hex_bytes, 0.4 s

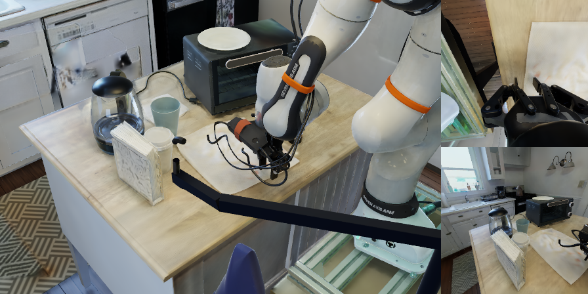R 135 885 1025, 1 100 1, -57 0 82, 46. Camera 924, 0 62 79, 100 0 0

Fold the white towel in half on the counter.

7FC8028038008008007A9
